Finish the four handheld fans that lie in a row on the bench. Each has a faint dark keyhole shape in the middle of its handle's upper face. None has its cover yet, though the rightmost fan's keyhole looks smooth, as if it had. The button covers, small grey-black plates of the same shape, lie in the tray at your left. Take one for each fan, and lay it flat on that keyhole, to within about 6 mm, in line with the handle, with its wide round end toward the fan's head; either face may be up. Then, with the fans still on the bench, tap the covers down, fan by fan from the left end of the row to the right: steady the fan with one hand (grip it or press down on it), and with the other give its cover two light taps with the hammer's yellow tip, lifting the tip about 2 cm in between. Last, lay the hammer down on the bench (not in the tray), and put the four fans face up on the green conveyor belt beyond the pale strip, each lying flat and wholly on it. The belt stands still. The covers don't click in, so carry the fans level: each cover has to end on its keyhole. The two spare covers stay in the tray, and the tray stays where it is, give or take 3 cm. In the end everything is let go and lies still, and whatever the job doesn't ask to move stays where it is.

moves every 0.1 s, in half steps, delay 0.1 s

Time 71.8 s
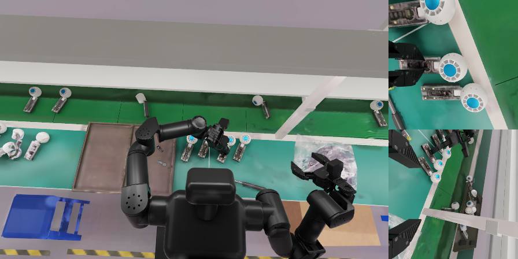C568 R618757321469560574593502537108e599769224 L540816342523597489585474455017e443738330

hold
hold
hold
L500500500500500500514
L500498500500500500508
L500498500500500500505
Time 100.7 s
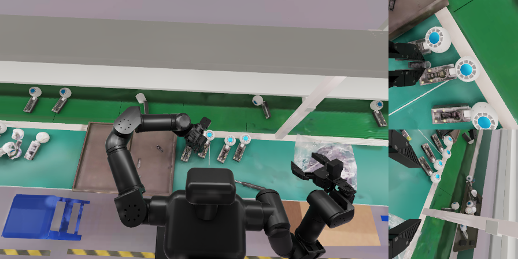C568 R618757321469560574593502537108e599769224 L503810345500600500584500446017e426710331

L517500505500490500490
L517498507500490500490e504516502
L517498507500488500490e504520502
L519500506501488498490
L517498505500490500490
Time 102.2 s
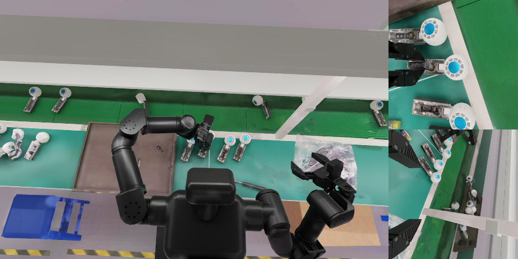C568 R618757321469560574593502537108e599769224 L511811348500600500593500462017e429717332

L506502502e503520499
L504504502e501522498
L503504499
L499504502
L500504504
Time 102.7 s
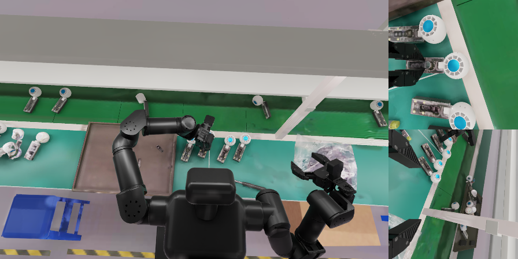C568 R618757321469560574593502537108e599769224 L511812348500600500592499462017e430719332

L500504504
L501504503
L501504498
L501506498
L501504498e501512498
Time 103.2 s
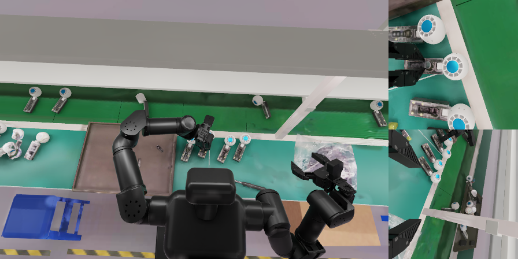C568 R618757321469560574593502537108e599769224 L511813348500600500593500462017e430720332

Le501512498
hold
L500498504
L500498504
hold
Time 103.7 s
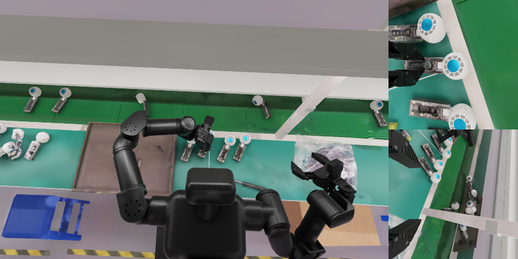C568 R618757321469560574593502537108e599769224 L511814348500600500593499462017e430722331

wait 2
L502500501
L502504501
L502506501
L503506499499500502490
L502506496
L500508496
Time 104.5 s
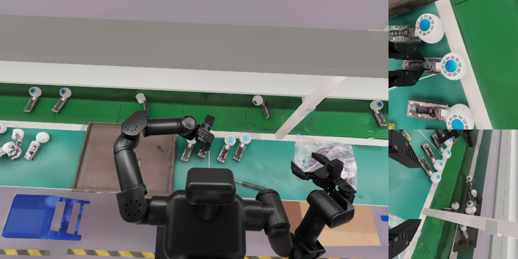C568 R618757321469560574593502537108e599769224 L512814349500600500593500462017e430722332

L500510496
L500510496
L502508496
L501508498
L501508498
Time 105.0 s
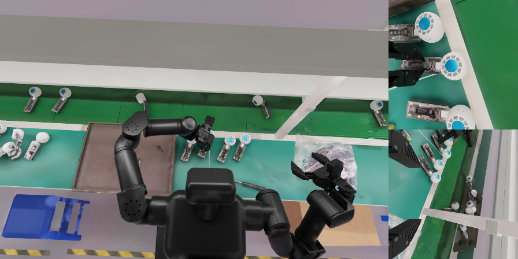C568 R618757321469560574593502537108e599769224 L512815349500600500593501462017e431722332

L500508496
L500508496
L502510496
L502510496
L500510494e499514497
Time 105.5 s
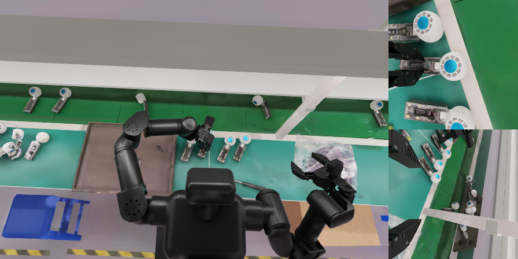C568 R618757321469560574593502537108e599769224 L512817349500600500593501462017e431723332

L500508496e497514497
L500500500
hold
hold
hold
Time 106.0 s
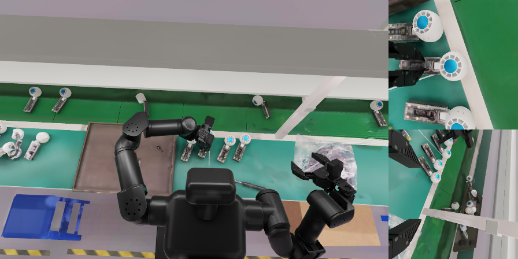C568 R618757321469560574593502537108e599769224 L512817349499600500593501462017e431724331

hold
L501500498500500500514
L501500498502500501508
L501500498500500500505
hold
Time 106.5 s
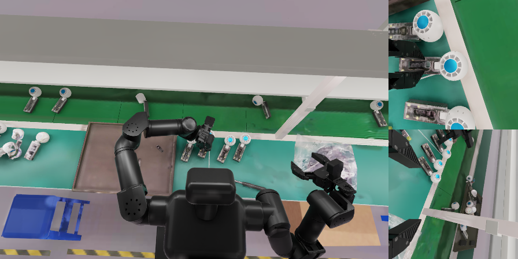C568 R618757321469560574593502537108e599769224 L512817349499600500593501462024e430724331

L500486500
L500472500
L485458505503500499508
L468454504502500501507
L451452504502500501506
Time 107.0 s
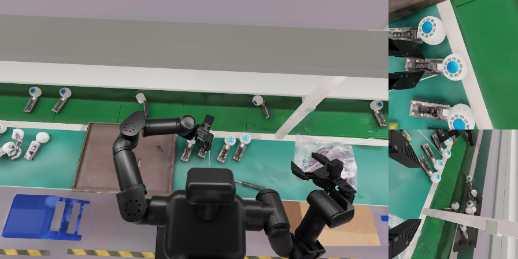C568 R618757321469560574593502537108e599769224 L508810348499600500593501462029e427721331

L442450504
L450468505
L466484503
L472492499
L471492503
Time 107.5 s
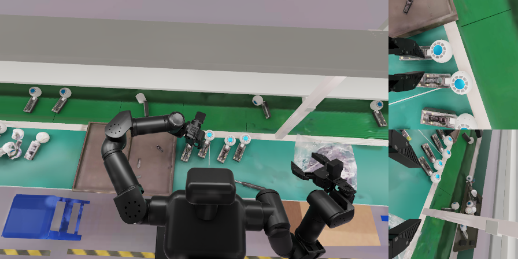C568 R618757321469560574593502537108e599769224 L498804349500600500593501462031e417717328

L471492503
L480494502
L478500500500496500500
L474502500500490500500
L469504502500486500500
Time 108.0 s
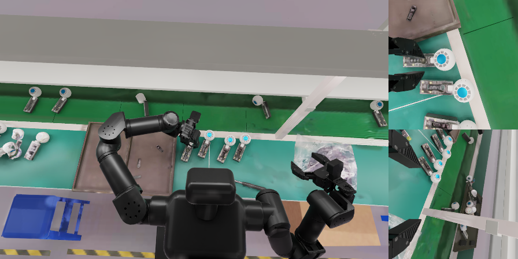C568 R618757321469560574593502537108e599769224 L492803349500600500593500464031e412716325

L470504500500488500500
L468506498500484500500
L468506498499480502500e473494482
L468508498499478502500e475494483
L476504501502484501500
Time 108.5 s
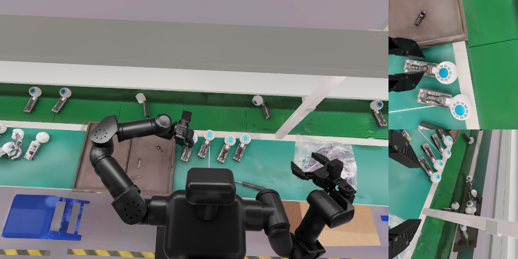C568 R618757321469560574593502537108e599769224 L485804349500600500598500479031e405716321

L477504499500484500500
L474506500500482500500
L468508498500478500500
L474508496500482500500
L476508496499484502500
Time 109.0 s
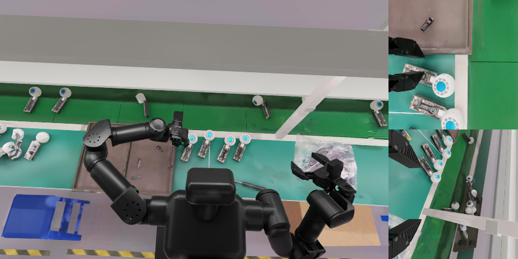C568 R618757321469560574593502537108e599769224 L479805350500600501600500496031e399717317

L473508497499482502500
L469508496500478500500
L474508496498482499500
L476508496497484501500
L472508499500480500500
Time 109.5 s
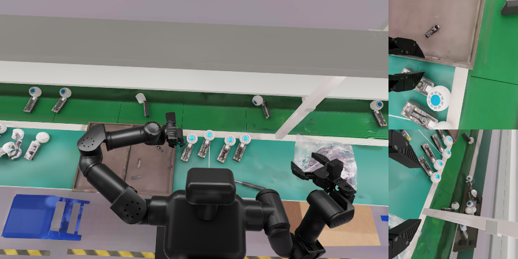C568 R618757321469560574593502537108e599769224 L472806350500600500599500514031e394718312

L468510498500478500500
L476508496500484500500
L478506495500484500500
L473508497500480500500
L468510498499480502500
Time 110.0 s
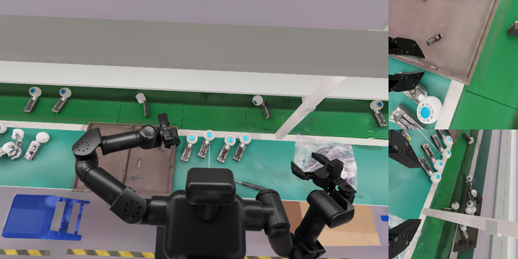C568 R618757321469560574593502537108e599769224 L466808350500600501596500529031e390719308

L476508496499484502500
L477506497500484500500
L473508497498480499500
L473508497498480499500
L477506497500482500500
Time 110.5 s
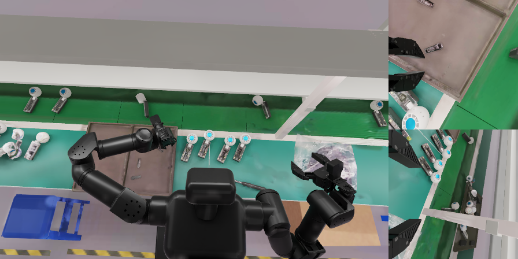C568 R618757321469560574593502537108e599769224 L459810350500600500589500546031e387720304

L480506496500484500500
L480506496500486500500
L482506497500488500500
L484506498500488500500
L486506498498490499500
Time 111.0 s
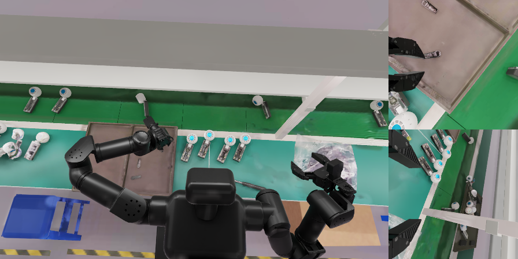C568 R618757321469560574593502537108e599769224 L454811350500600501583500556031e385721301

L486504497498490499500
L487504499500492500500
L490504498500494500500
L490504498500492500500
L490502498500492500500
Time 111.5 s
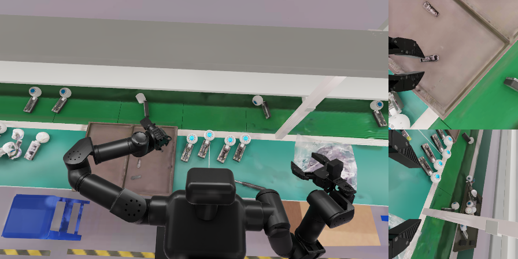C568 R618757321469560574593502537108e599769224 L451811350500600501578500562031e384721299

L493502497
L493502497500494500500
L493504497500494500500
L494504498500496500500
L494502498500496500500
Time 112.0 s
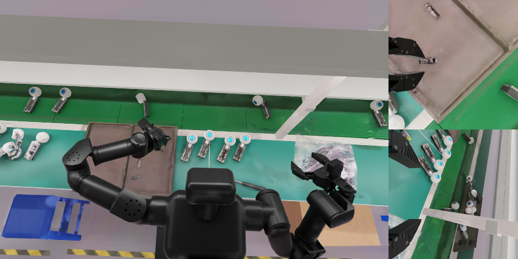C568 R618757321469560574593502537108e599769224 L450812350500600501575500566031e383721298

L494502498500494500500
L493502497
L494502498498496499500e497512492
L494504498e497512492
L494502500500496500500
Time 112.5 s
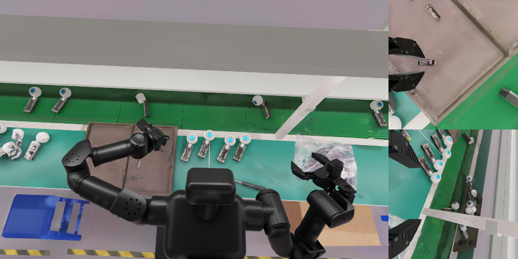C568 R618757321469560574593502537108e599769224 L449812350500600500573500569031e383722297

L491502501500494500500
L493500501
L494500500500496500500
L496500500
hold
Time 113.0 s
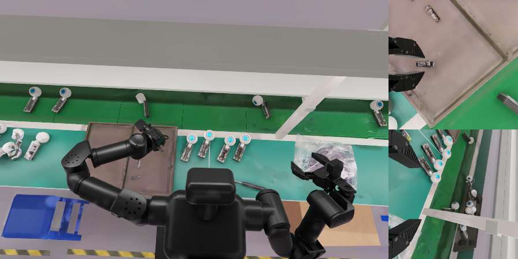C568 R618757321469560574593502537108e599769224 L447813350500600500570500571031e382723296

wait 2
L500502500
L500504500
L498506499
L498508499
L498508499
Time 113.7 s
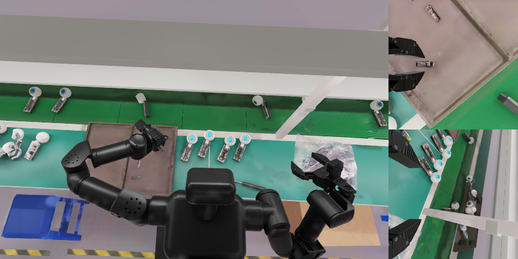C568 R618757321469560574593502537108e599769224 L447813350500600500570499571031e382723296

L499508497
L500508500
L500508500
L500508500499502502500
L501508498
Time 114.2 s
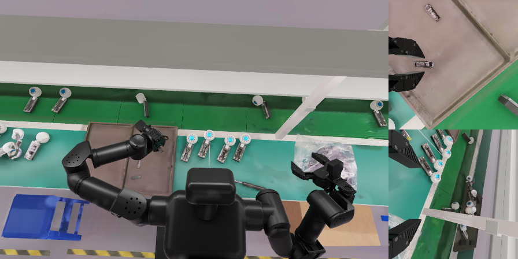C568 R618757321469560574593502537108e599769224 L447815350500600500570500571031e382723296

L501508498
L499508497
L499508497
L501508498500502500500
L500508500
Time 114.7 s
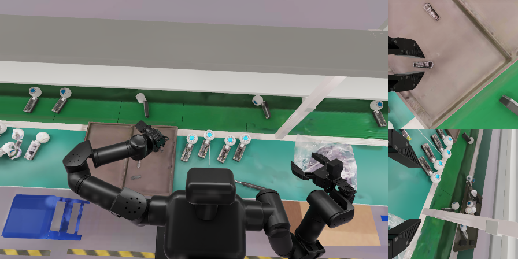C568 R618757321469560574593502537108e599769224 L447816350500600500571500571031e383724296

L500508500
L501508498
L501508498
L498508499
L500508500500502500500
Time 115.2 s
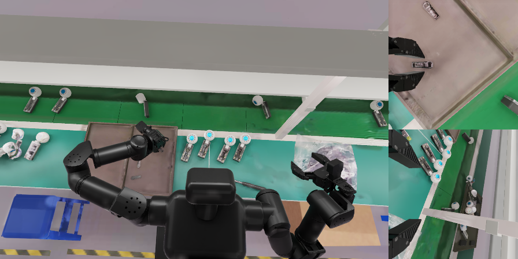C568 R618757321469560574593502537108e599769224 L447817350500600500571500571031e383724296

L501508498
L501508498
L501508498
L500508500e501512498
L500508500e501512498
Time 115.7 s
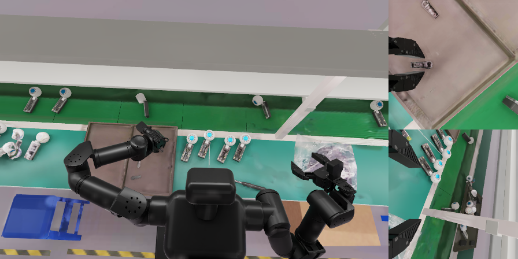C568 R618757321469560574593502537108e599769224 L447819350500600500571500570031e383725296

L498506499
L498504499
L499504502
L499506502
L499508502
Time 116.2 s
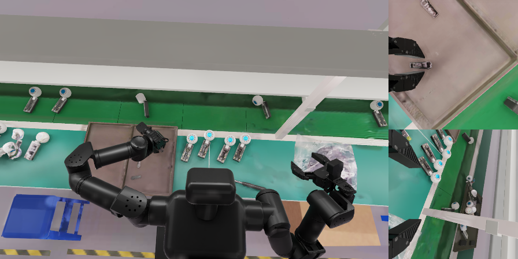C568 R618757321469560574593502537108e599769224 L447820349500600500571500570031e383726296

L500508500
L501508498
L503508499
L502508501
L500508500
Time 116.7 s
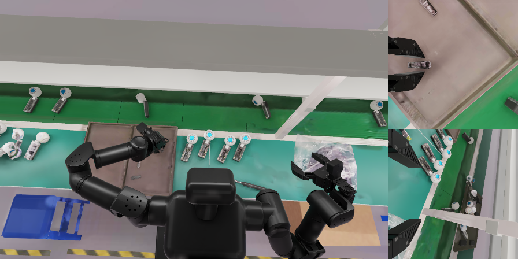C568 R618757321469560574593502537108e599769224 L447821350500600500571500570031e383726296

L500500500
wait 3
L500500500500500500495
L500498500500500500495
L500500500500500500487
L500500500500500500489
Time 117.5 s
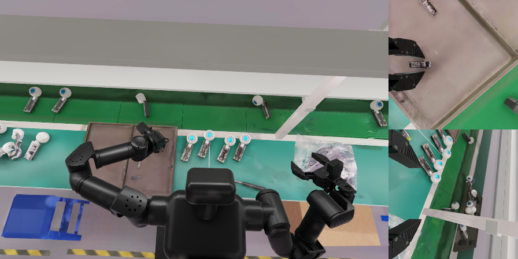C568 R618757321469560574593502537108e599769224 L447821350500600500571500570026e383726297

L500500500500500500492
hold
hold
hold
hold
L500500500500500500487
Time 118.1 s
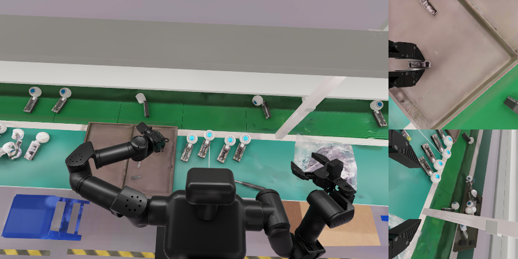C568 R618757321469560574593502537108e599769224 L447821350500600500571500570019e383726297

L500500500500500500487
L500500500500500500490
L500500500500500500490
L500500500500500500490
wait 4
R493508497498496499460 L500496500
R483518493496492498460 L500494500
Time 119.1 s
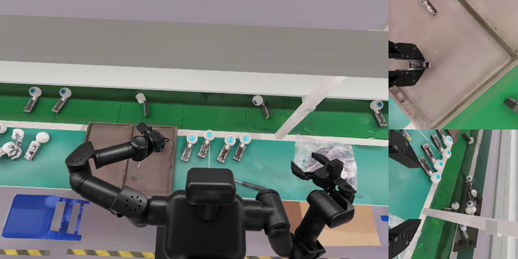C568 R618757321469560574593502537106e599768223 L447821350500600500571500570017e383726297

R478524491496490498460 L500490500
R478524491496490498460e494482463 L499486502
R478522491496490500469e499476456 L499484502
R485524485493492497479 L498486504
R484522487494492498490 L498486504
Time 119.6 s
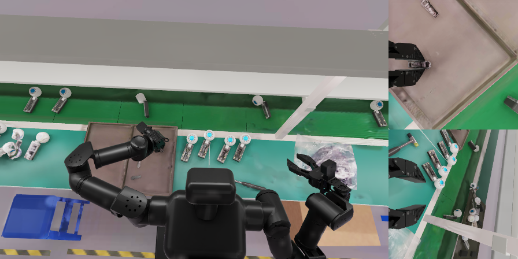C568 R613762319464562569589502545049e597766217 L447819349500600500572500570017e383726296

R486516492496494498500 L498488504
R486518492496492498500e502476468 L501486503500504500490
R482520492496490498500e503470462 L504484502500508500490
R484524487494492498500 L503480503502510501490
R483524489495490496500 L503480503502510501490
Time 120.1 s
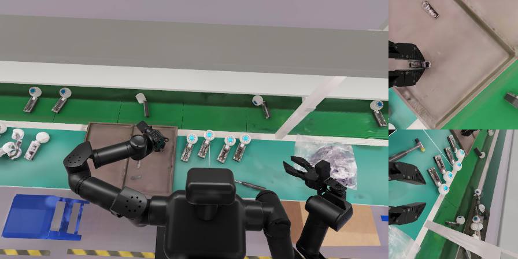C568 R608767317460565564585501552043e597761210 L448817349500600499575500566017e382725296

R480524490494490498500 L505480504503510499490
R479524489494490498500e503474473 L502482505503512499490
R479524489496490498500e501470470 L502482505502512501490
R487518490496494498500 L500484506502506501490
R488518493496494498500 L502488505502506501490
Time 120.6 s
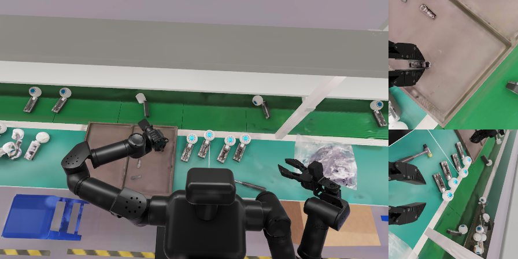C568 R604772314456568559581501559043e596757205 L449813349501600500581499559017e382724295

R482520491496492498500 L506490502500508500490
R480524490494490498500 L509488504502510501490
R480524490494490498500e506474481 L509488504502512501490
R479522489497490497500e506472481 L510488502502512501490
R479524487495490496500 L509488504502510501490
